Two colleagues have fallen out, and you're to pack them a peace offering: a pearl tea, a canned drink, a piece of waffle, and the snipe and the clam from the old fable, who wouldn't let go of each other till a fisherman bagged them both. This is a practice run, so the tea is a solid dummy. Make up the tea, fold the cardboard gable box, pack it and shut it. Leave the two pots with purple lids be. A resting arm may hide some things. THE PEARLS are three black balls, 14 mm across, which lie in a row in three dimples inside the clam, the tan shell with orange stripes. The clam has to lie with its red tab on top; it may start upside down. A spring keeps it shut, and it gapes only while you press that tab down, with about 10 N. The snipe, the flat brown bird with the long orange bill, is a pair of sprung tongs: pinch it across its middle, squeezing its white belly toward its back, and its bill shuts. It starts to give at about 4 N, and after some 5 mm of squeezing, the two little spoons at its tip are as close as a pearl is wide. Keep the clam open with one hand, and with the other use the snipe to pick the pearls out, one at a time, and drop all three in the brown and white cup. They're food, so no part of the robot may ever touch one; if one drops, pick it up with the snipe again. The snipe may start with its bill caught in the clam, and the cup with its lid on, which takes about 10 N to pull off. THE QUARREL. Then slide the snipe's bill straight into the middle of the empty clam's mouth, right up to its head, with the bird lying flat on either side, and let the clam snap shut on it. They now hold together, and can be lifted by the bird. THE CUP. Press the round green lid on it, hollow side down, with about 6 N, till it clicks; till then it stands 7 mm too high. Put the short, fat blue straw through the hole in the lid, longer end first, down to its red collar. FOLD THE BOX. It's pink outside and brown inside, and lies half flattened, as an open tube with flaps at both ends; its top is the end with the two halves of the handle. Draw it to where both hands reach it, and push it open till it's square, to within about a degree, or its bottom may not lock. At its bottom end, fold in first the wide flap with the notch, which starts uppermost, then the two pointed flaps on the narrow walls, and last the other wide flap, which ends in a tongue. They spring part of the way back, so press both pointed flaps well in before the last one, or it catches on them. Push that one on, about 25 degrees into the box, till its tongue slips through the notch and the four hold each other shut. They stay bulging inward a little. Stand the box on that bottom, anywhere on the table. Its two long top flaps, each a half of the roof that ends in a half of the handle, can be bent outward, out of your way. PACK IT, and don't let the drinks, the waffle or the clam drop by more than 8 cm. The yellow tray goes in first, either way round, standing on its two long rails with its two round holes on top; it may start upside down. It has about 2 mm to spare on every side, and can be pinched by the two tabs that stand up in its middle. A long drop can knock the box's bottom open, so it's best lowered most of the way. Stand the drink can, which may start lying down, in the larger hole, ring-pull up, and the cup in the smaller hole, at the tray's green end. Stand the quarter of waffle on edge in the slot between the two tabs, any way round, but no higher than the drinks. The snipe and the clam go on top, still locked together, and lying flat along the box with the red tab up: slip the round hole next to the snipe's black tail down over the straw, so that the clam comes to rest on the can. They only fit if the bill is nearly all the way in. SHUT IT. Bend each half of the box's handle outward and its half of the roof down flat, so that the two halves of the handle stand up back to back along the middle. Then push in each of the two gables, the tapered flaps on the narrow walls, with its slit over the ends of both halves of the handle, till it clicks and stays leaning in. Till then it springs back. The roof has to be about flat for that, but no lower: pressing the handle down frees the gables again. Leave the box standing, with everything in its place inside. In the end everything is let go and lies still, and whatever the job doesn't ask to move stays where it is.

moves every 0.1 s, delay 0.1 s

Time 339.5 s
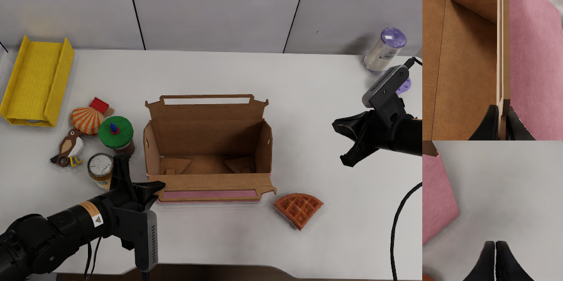C566 R565661327448571547569502573000 L480661298559559555503567425002

L500502499
L500502499
L500502499
L500502499
L500502499
L500502499
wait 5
R496507493493503497500
R492515485486505494500
R492519481483510490500
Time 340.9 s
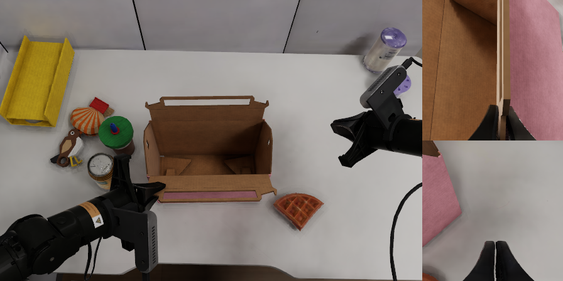C566 R563661326449574545569504572000 L481661298559559554502566425002

R495519481483513487500
R499513486488517486500
R501509491492519485500
R500499499500521487500
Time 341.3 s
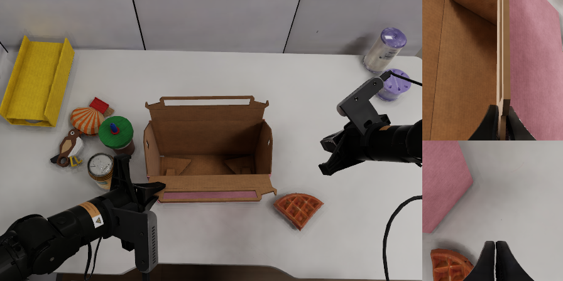C566 R560666320462585536576507564000 L481661298559559554502566425002

R497491505506521489500
R489480511513520495500
R482473514517518501500
R474468516520516506500
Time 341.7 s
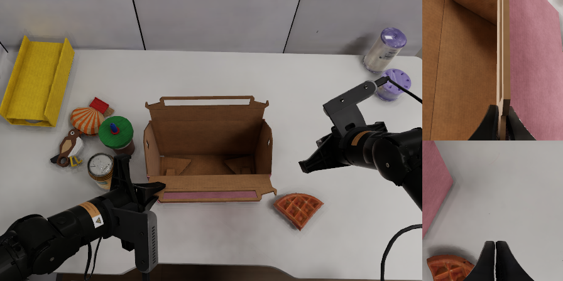C566 R557664319483588545590495544000 L481661298559559554502566425002

R468467516521514508500
R464470514520511510500
R462473513518508511500
R466479511515506510500
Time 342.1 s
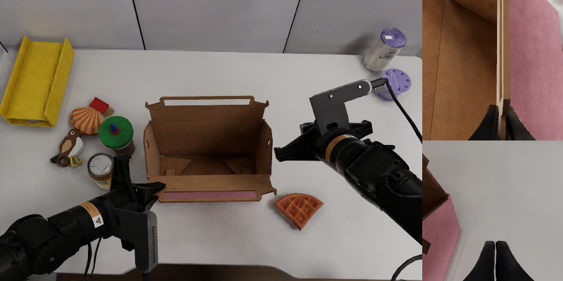C566 R546655323484575565596495529000 L481661298559559554502566425002

R464493509510503507500
R461504508507501506500
R459510507505499505500
R460517504503498503500
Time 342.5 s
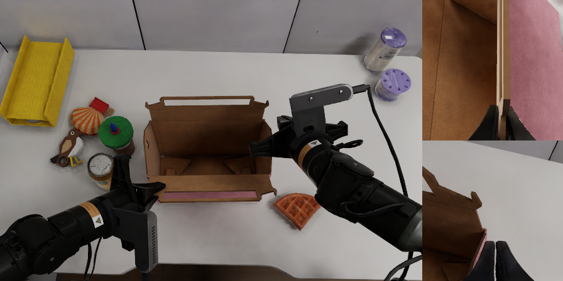C566 R536653325482566573597500525000 L481661298559559554502566425002

R462523502501497500500
R464528500500497499500
R475519501
R485508502
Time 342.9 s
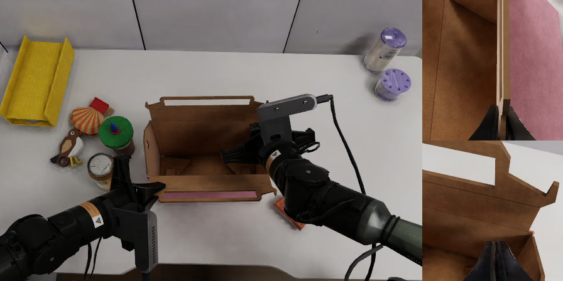C566 R523661325479566572596501527000 L481661298559559554502566425002

R493500503
R496496513
R496494522
R496492529
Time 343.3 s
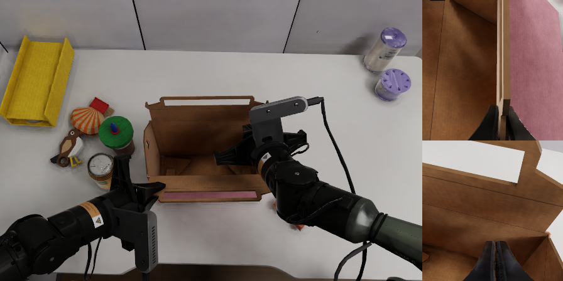C566 R521662326478565573596502527000 L481661298559559554502566425002

R497493531
R497498531
R497503531
R497509529
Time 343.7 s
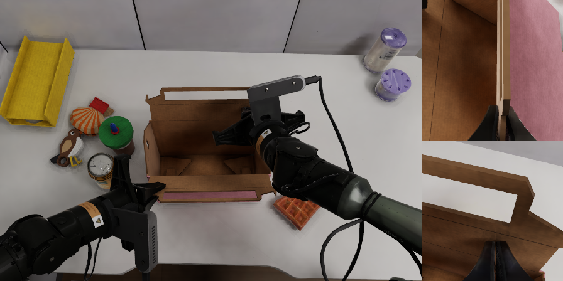C566 R520661335478565573596501527000 L481661298559559554502566425002

R497513526
R497515522
R498515520
R498510514
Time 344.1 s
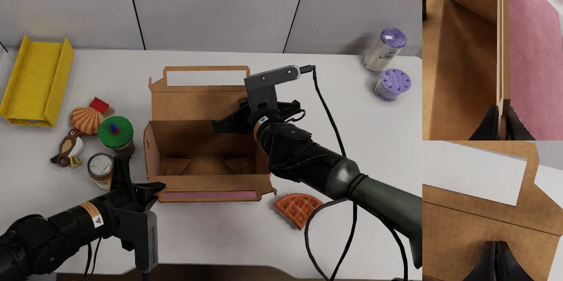C566 R520665342478566572596501528000 L481661298559559554502566425002

R499505510
R499501507
R499500506
R499486505
